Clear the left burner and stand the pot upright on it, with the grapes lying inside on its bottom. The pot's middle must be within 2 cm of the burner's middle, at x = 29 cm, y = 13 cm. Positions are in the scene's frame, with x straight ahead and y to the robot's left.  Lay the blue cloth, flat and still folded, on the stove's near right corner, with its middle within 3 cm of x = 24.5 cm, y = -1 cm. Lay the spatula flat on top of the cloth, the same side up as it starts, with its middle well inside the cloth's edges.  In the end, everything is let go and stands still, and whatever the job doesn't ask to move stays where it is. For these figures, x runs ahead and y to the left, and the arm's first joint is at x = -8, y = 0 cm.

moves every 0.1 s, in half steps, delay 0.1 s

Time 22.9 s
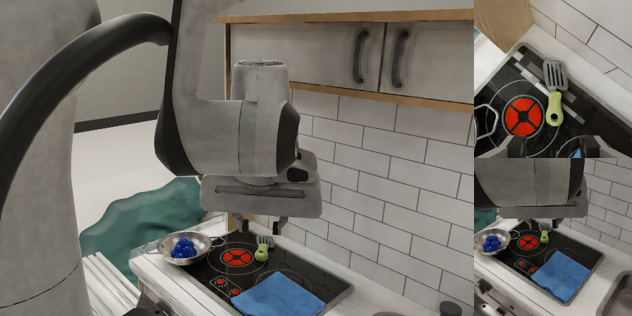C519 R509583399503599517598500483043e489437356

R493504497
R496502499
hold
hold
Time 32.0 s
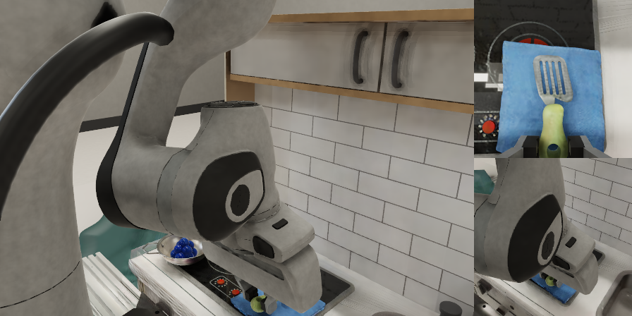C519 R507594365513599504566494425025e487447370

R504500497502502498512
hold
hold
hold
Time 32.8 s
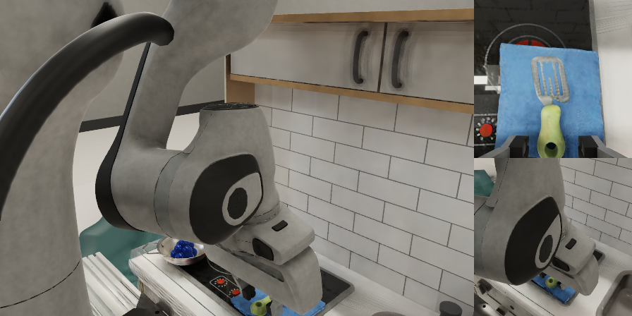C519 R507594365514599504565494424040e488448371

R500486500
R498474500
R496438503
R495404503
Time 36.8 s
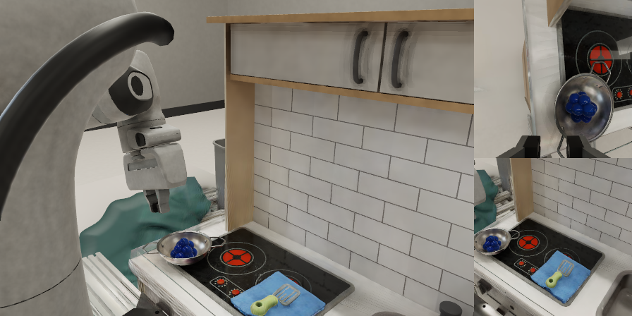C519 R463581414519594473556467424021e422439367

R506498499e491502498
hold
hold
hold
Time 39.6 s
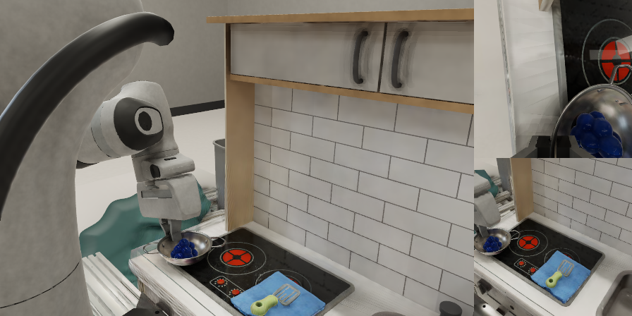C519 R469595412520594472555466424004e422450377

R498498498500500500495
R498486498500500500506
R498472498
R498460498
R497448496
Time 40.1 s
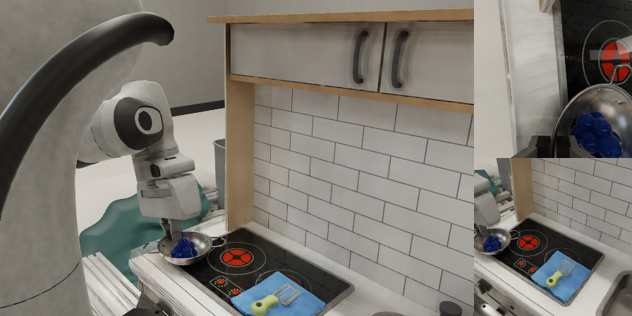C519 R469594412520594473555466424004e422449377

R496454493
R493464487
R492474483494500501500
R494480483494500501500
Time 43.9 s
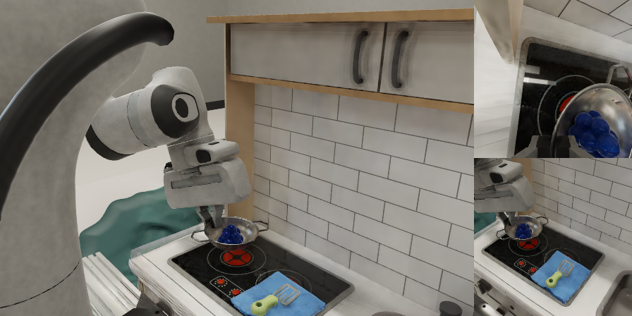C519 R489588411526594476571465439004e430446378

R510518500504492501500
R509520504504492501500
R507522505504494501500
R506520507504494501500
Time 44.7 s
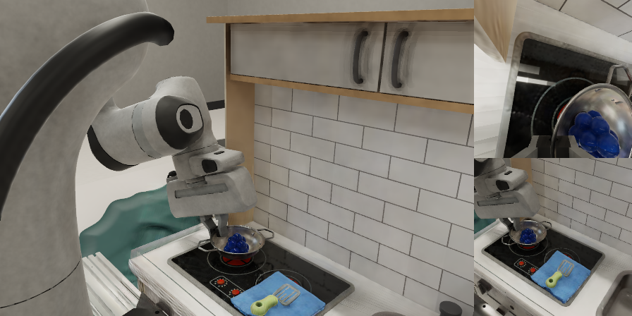C519 R491592410526594476573465441004e432449381

R502512508
R502508508504498501514
R500506508504498501514
R500506508506498501510
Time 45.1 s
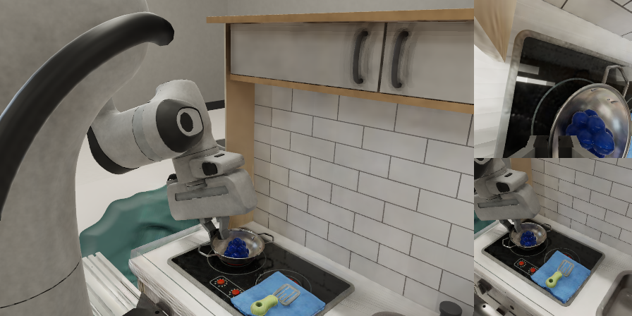C519 R491593410527593476573464441013e432450382

R499506506
R501504504
hold
hold
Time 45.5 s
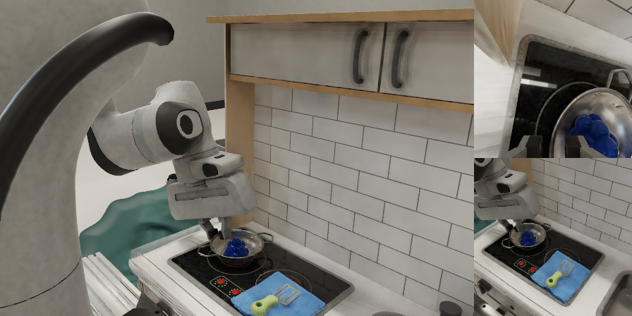C519 R491594411527594479573466441018e433450382

hold
hold
hold
R496488503
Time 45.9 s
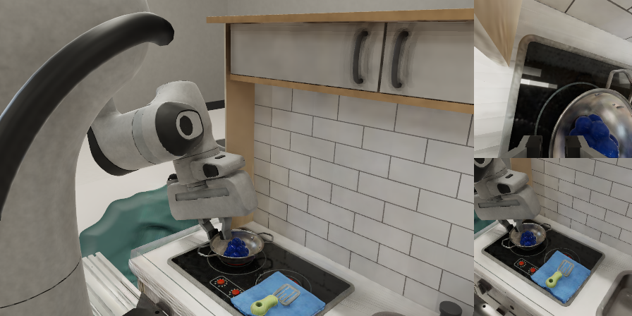C519 R491594411527594479573466441018e433450382

R493478504
R484446509
R472414512
R454392497498500502540
R440380478497502505540
R441400461495504507540
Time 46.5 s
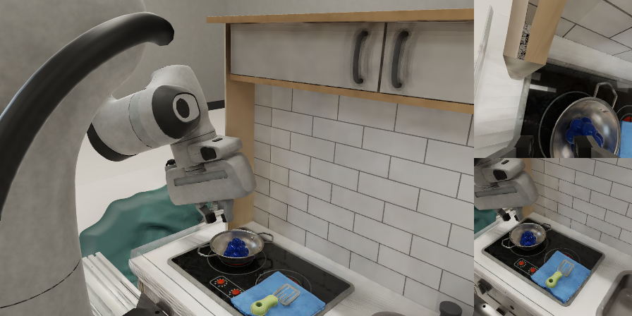C519 R490585415529594481574465442043e428446377

R448424454495506507524
R464454454493506507512
R478474462493506506500
R486486470495504503500
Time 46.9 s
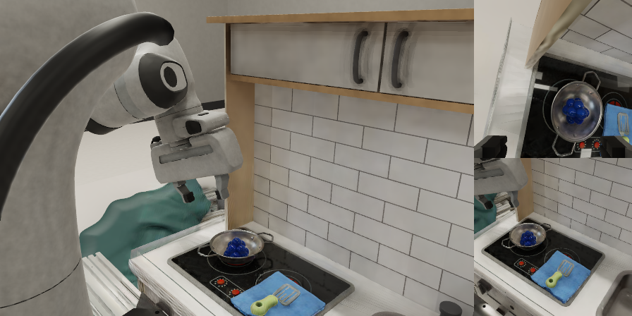C519 R484575413528594482574467442076e426437367

R491490475494504501500
R489490478494504501500
R490490480494504501500
R489490484
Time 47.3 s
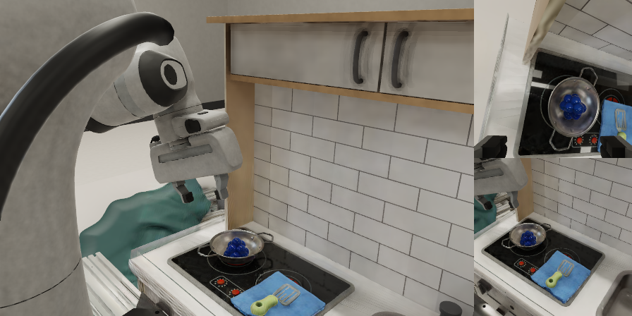C519 R484574411528594480574466442076e426436365

R490492490
R493496495
R498498498
hold
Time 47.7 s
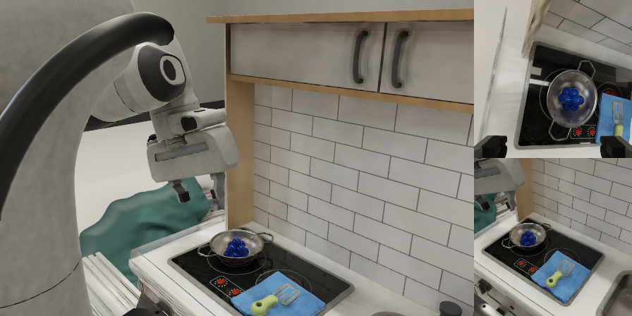C519 R483573410526594479573466441076e427435363

hold
hold
hold
hold
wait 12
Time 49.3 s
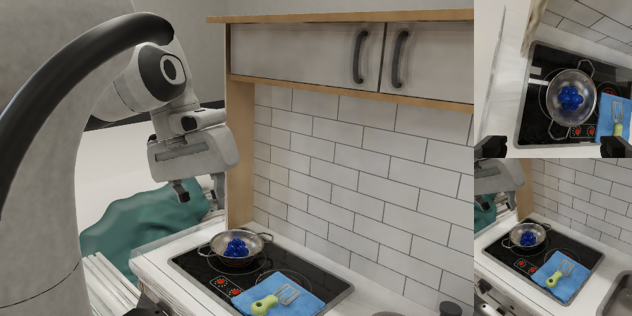C519 R483573409526594478573466441076e427434363

hold
hold
hold
hold
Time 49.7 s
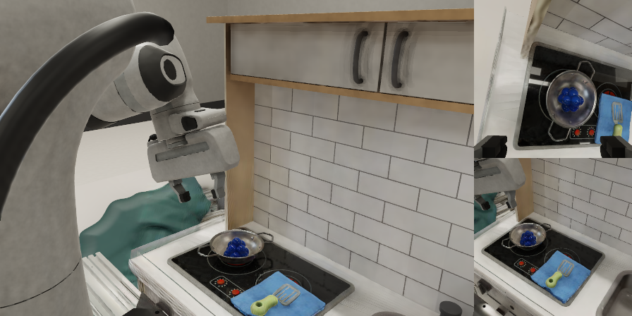C519 R483573410527594479573466441076e427435364

hold
hold
hold
hold
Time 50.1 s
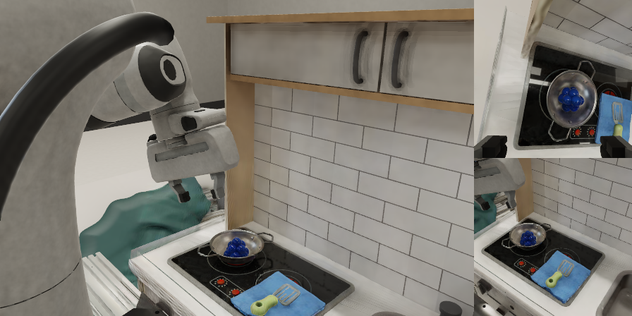C519 R483573410527594479573466441076e427435364

hold
hold
hold
hold
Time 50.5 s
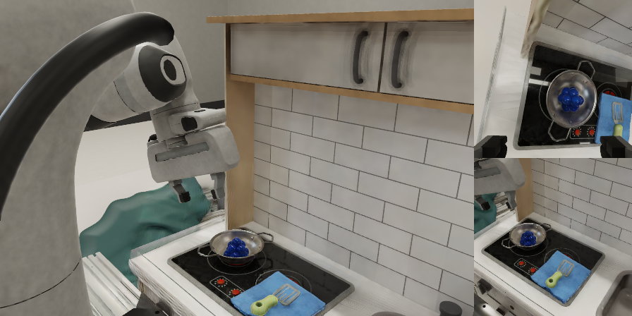C519 R483573410527594478573466441076e427435364

done
